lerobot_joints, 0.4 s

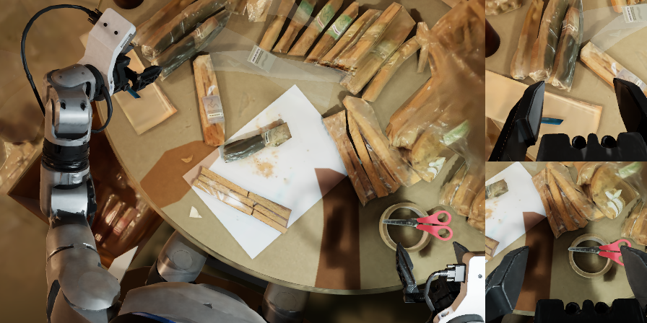R joints -1 -43 -41 -33 -7 79 85, 240 -278 192, 72 33 -61, 37 -93 -7, 84. L joints -39 46 9 5 3 75 -55, 378 260 157, 71 -23 -67, -27 -96 5, 63. Camera 148 -12 858, 17 7 -98, 36 -93 0
{"right_j1.pos": -0.5, "right_j2.pos": -42.6, "right_j3.pos": -41.3, "right_j4.pos": -33.3, "right_j5.pos": -6.6, "right_j6.pos": 78.9, "right_j7.pos": 85.0, "right_grip.pos": 100, "left_j1.pos": -39.2, "left_j2.pos": 45.6, "left_j3.pos": 9.2, "left_j4.pos": 4.7, "left_j5.pos": 3.4, "left_j6.pos": 75.1, "left_j7.pos": -54.9, "left_grip.pos": 75}

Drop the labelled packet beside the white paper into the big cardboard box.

{"right_j1.pos": -0.5, "right_j2.pos": -42.6, "right_j3.pos": -41.3, "right_j4.pos": -33.3, "right_j5.pos": -6.6, "right_j6.pos": 78.9, "right_j7.pos": 85.0, "right_grip.pos": 100, "left_j1.pos": -54.0, "left_j2.pos": 2.4, "left_j3.pos": 21.3, "left_j4.pos": 12.4, "left_j5.pos": 75.0, "left_j6.pos": 91.4, "left_j7.pos": -63.4, "left_grip.pos": 73}
